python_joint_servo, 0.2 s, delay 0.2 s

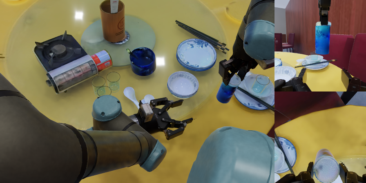R joints 69 -86 99 -104 -90 -44, 524 -309 239, -1 1 -100, -40 92 1, 50. L joints 46 -66 120 -48 -246 3, 475 -174 127, 37 -93 -8, -93 -37 0, 68. Camera -5 1 881, 60 -2 -80, -1 -100 2
right.servo_j([1.202, -1.506, 1.732, -1.807, -1.575, -0.764])
right.gripper.move(0.050)
left.servo_j([0.802, -1.160, 2.091, -0.840, -4.295, 0.054])
left.gripper.move(0.068)

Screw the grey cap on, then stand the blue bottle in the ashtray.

right.servo_j([1.210, -1.494, 1.716, -1.803, -1.575, -0.761])
right.gripper.move(0.010)
left.servo_j([0.800, -1.159, 2.093, -0.839, -4.295, 0.054])
